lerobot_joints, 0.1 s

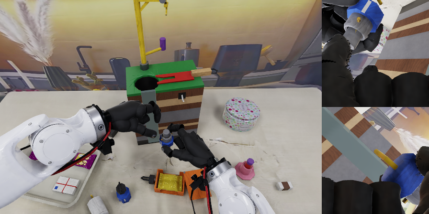R joints -110 -82 78 -104 -41 -21 0, 400 -14 179, 21 97 -12, -98 21 -3, 37, tips -36 -120 208, -22 -159 206, -30 -119 117, -5 -123 123, 0 -119 94. L joints 66 -37 -47 -119 12 6 -16, 404 17 244, -15 -81 -56, 98 -21 3, 27, tips -6 121 220, 0 152 207, -11 112 130, -3 124 111, 16 121 105. Camera 71 -10 673, 69 2 -72, -2 -100 -4
{"right_j1.pos": -109.6, "right_j2.pos": -82.3, "right_j3.pos": 77.9, "right_j4.pos": -104.1, "right_j5.pos": -40.6, "right_j6.pos": -21.1, "right_j7.pos": -0.1, "right_grip.pos": 40, "right_thumb_x.pos": -36.3, "right_thumb_y.pos": -120.0, "right_thumb_z.pos": 207.9, "right_index_x.pos": -22.2, "right_index_y.pos": -158.5, "right_index_z.pos": 206.2, "right_middle_x.pos": -29.6, "right_middle_y.pos": -119.0, "right_middle_z.pos": 116.6, "right_ring_x.pos": -5.0, "right_ring_y.pos": -123.0, "right_ring_z.pos": 122.7, "right_little_x.pos": 0.3, "right_little_y.pos": -118.7, "right_little_z.pos": 94.1, "left_j1.pos": 66.0, "left_j2.pos": -37.4, "left_j3.pos": -46.9, "left_j4.pos": -119.2, "left_j5.pos": 12.5, "left_j6.pos": 5.7, "left_j7.pos": -16.2, "left_grip.pos": 30, "left_thumb_x.pos": -5.8, "left_thumb_y.pos": 121.0, "left_thumb_z.pos": 219.7, "left_index_x.pos": -0.1, "left_index_y.pos": 152.2, "left_index_z.pos": 207.4, "left_middle_x.pos": -10.9, "left_middle_y.pos": 112.5, "left_middle_z.pos": 130.2, "left_ring_x.pos": -3.2, "left_ring_y.pos": 123.6, "left_ring_z.pos": 110.8, "left_little_x.pos": 16.4, "left_little_y.pos": 121.2, "left_little_z.pos": 105.3}

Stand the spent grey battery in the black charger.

{"right_j1.pos": -109.6, "right_j2.pos": -82.3, "right_j3.pos": 77.9, "right_j4.pos": -104.1, "right_j5.pos": -40.6, "right_j6.pos": -21.1, "right_j7.pos": -0.1, "right_grip.pos": 0, "right_thumb_x.pos": -36.4, "right_thumb_y.pos": -120.1, "right_thumb_z.pos": 207.9, "right_index_x.pos": -22.3, "right_index_y.pos": -158.6, "right_index_z.pos": 206.2, "right_middle_x.pos": -29.6, "right_middle_y.pos": -119.0, "right_middle_z.pos": 116.6, "right_ring_x.pos": -5.0, "right_ring_y.pos": -123.0, "right_ring_z.pos": 122.7, "right_little_x.pos": 0.2, "right_little_y.pos": -118.8, "right_little_z.pos": 94.0, "left_j1.pos": 66.0, "left_j2.pos": -40.2, "left_j3.pos": -44.5, "left_j4.pos": -119.0, "left_j5.pos": 15.8, "left_j6.pos": 8.2, "left_j7.pos": -15.7, "left_grip.pos": 32, "left_thumb_x.pos": -5.7, "left_thumb_y.pos": 120.8, "left_thumb_z.pos": 219.7, "left_index_x.pos": -0.1, "left_index_y.pos": 152.2, "left_index_z.pos": 207.4, "left_middle_x.pos": -11.0, "left_middle_y.pos": 112.5, "left_middle_z.pos": 130.2, "left_ring_x.pos": -3.2, "left_ring_y.pos": 123.6, "left_ring_z.pos": 110.8, "left_little_x.pos": 16.4, "left_little_y.pos": 121.2, "left_little_z.pos": 105.2}
